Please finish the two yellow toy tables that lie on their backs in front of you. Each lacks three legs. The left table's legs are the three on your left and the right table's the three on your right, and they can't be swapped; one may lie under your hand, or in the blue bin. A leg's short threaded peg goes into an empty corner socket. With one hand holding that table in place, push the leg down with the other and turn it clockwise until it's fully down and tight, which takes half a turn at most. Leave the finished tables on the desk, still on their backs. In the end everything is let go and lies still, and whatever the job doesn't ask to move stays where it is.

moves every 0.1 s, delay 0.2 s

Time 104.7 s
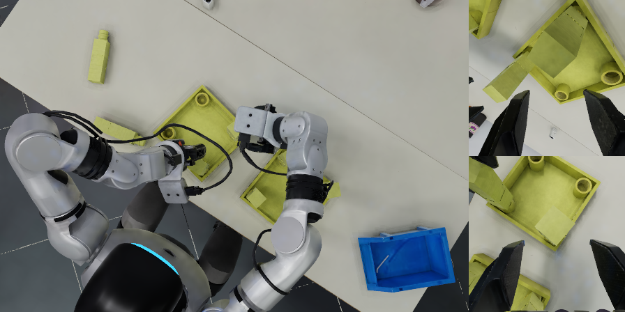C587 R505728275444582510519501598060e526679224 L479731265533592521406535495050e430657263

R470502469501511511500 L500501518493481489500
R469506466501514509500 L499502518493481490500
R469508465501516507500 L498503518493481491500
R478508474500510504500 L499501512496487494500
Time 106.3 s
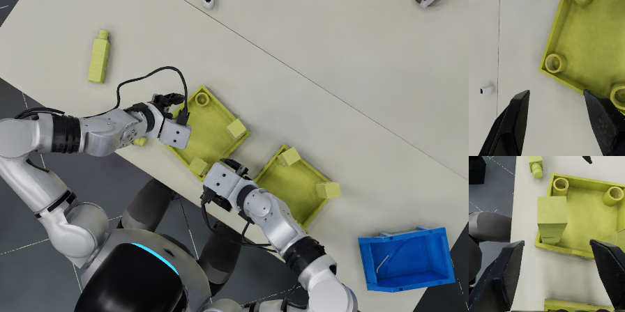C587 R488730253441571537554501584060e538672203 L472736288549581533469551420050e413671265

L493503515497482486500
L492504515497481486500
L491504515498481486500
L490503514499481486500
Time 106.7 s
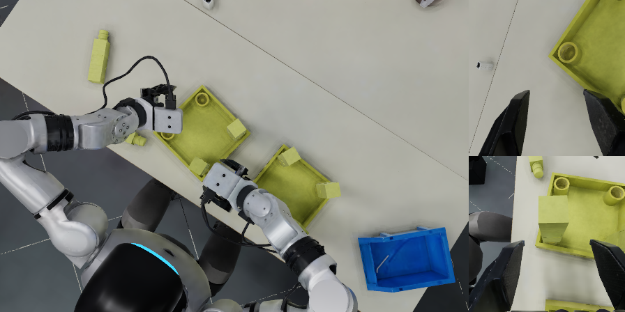C587 R488730252441571537554501584060e538672203 L468739294551575542497550414050e409674264

L489503514499480486500
L488504513499480487500
L487504513500480487500
L485504513500480487500
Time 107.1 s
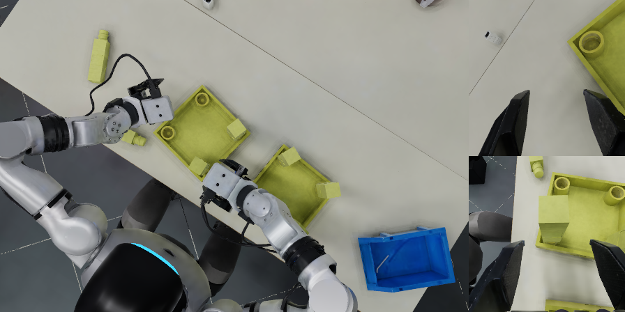C587 R488731252441571537554501584060e538672203 L463741299550569553525547415050e407677263

L484503513501480486500
L482503513501480486500e495510498
L481503512502479486500
L482499513503479486500
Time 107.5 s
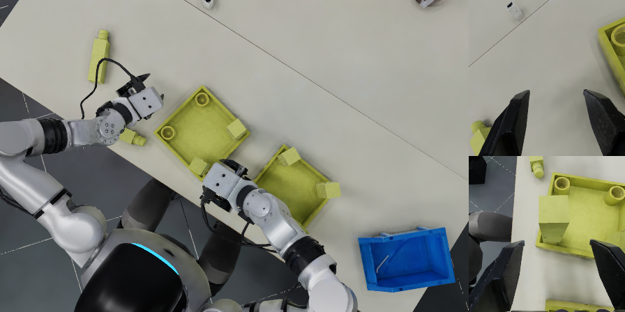C587 R488731252441571537554501584060e538672203 L455745303544563564551541425050e406680263

L483497514505480485500
L478501512504480486500
L475502511503480486500
L470502510503479486500
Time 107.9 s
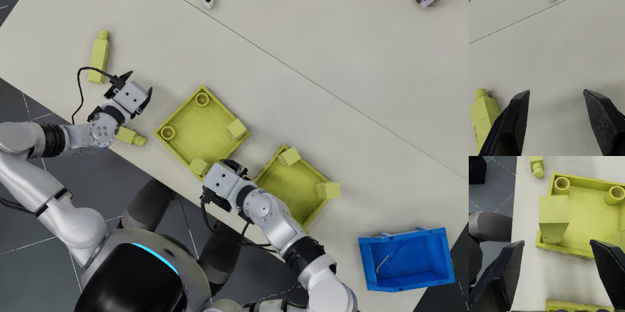C587 R488731252441571537554501584060e538672203 L447747307534555576574534442050e405683263

L468501510503479485500
L466501509503481485500
L467499508503484486500
L474498506503488489500
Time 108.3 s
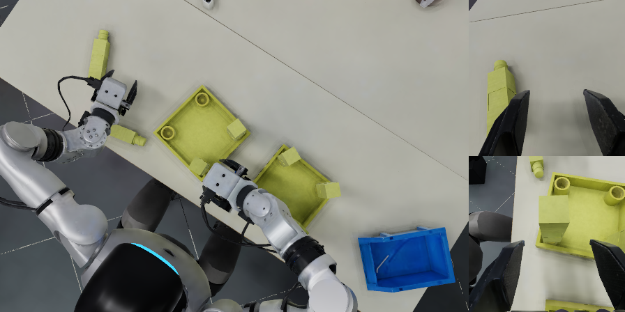C587 R488731252441571537554501584060e538672203 L436749309523549584590522463050e405687263

L478498505502491491500
L481498503502493492500
L483498502501494493500
L485497502502495494500
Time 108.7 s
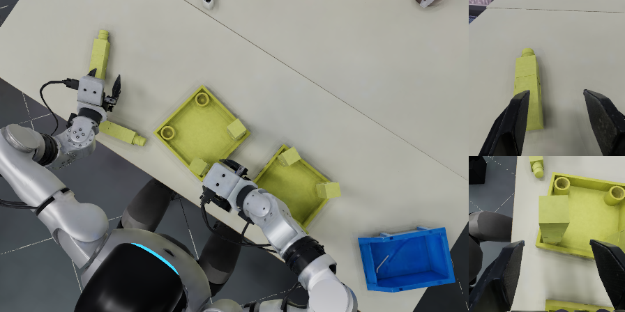C587 R488731252441571537554501584060e538672203 L427749311516545588597511477050e404689262

L488498502501497495500
L488498502501497496500
L490499501501497497500
L488499501501496497500e494501494
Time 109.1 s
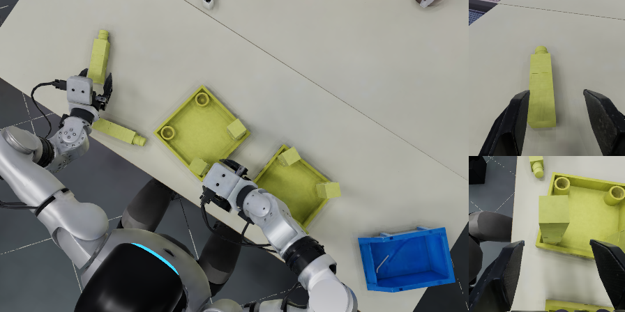C587 R488731252441571537554501584060e538672203 L422749312515543589598505481050e403690261

L488499501501497497500e493501493
L494497502501498497500
L499495504
L498497501
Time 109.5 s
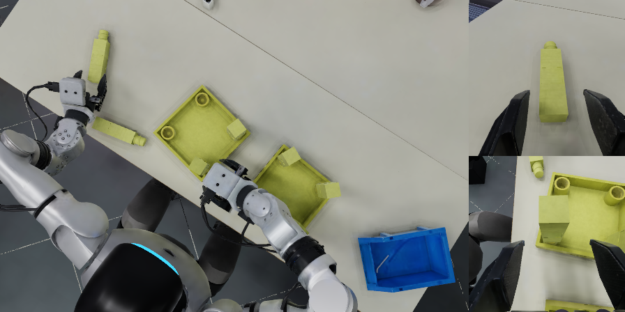C587 R488731252441571537554501584060e538672203 L419750311514543589599501484050e401691260

L497499499
L497499499
L497499499
L497500499
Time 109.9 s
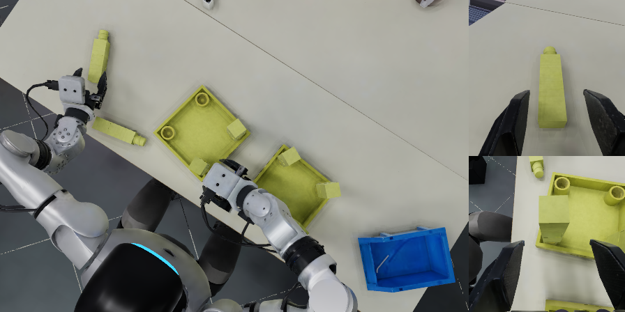C587 R488731252441571537554501584060e538672203 L419749312514542590599500485050e401691260

L498501499
hold
hold
hold
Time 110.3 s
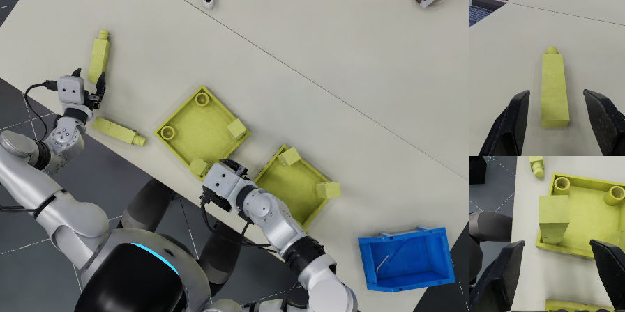C587 R488731252441571537554501584060e538673203 L419749312513542590599500485050e401691260

R492507504 L500508502
R483515509 L500517504
R480519512 L500521507
R484517515 L499520510
R489513513 L499515510
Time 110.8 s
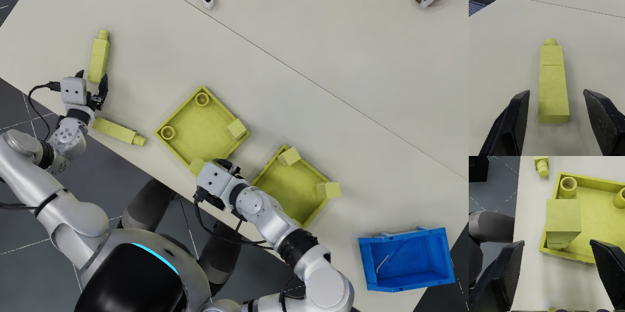C587 R484735253440572535552501585060e537675208 L419754312514543589599500485050e402694261

R492510510 L498511509e499516495
R496505507 L499506507e496511494
R497502505 L503503507
R499499503500501500460 L506498507502501499460
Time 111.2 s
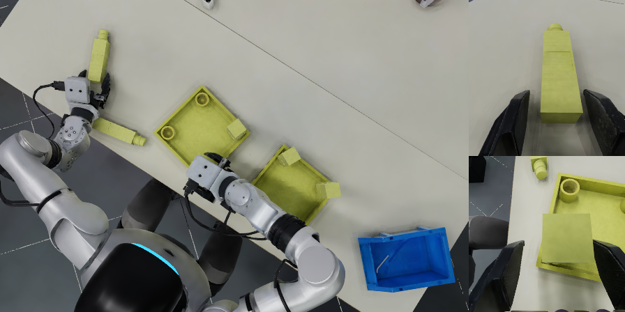C587 R479740256441572536553501585060e535679214 L418760314512543589599500487050e403700261

R499499502500500500460 L503500503501501500460
R500498501500501501460 L501500501501501500465
R500499500500500501470 L501500500501501500470
R500499500500500501470 L501500500500500500470
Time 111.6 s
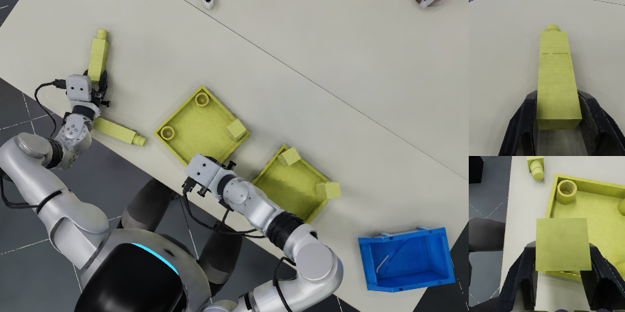C587 R479740258441572537553500585031e534680215 L418760315512542590599500487031e403702260

R500499501500500500470 L501501500500500501470
R500500500 L501490500
R500502500 L501479500
R500502500 L509480498496504502490
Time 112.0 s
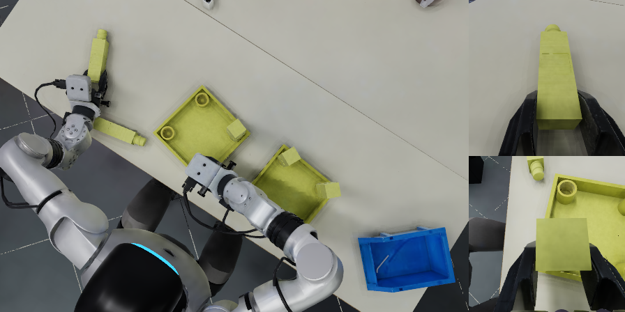C587 R479740258441572537553500585031e534680215 L418760316512541590599500486031e403701260

L517487497493507505490
L524492495489510508490
L527494493486512511490e495475494
L528494492485514513490
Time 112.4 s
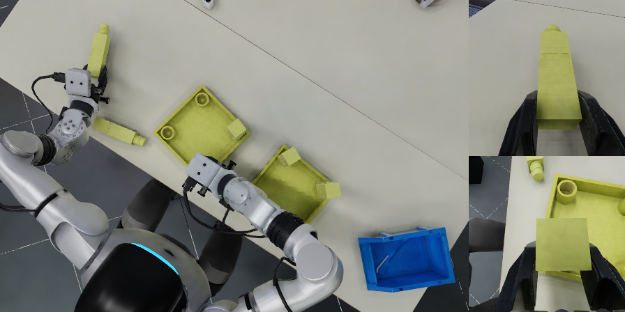C587 R479740258441572537553500584031e534680215 L422752316515545588598503481031e401693260

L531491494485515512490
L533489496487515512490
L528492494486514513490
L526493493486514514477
